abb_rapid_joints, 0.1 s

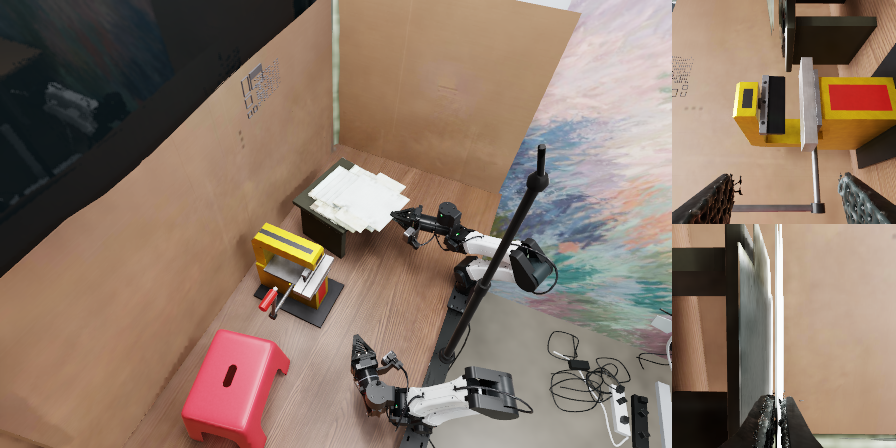R joints -22 46 14 30 -30 -90, 313 -290 248, 99 13 -1, 2 0 100, 2. L joints 20 53 5 47 70 90, 247 171 210, 65 -76 0, -2 -1 -100, 54. Camera 106 617 1367, 26 -55 -79, -90 -43 0
T_ROB_R: MoveAbsJ [-21.9,46.5,13.6,30.4,-30.0,-89.9], vmax, fine, tool0;
T_ROB_R: g_MoveTo 2.1;
T_ROB_L: MoveAbsJ [20.5,53.4,4.9,47.4,69.5,90.4], vmax, fine, tool0;
T_ROB_L: g_MoveTo 54.4;

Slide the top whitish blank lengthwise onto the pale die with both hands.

T_ROB_R: MoveAbsJ [-21.8,46.1,14.1,30.8,-29.5,-89.7], vmax, fine, tool0;
T_ROB_R: g_MoveTo 0.0;
T_ROB_L: g_MoveTo 53.8;
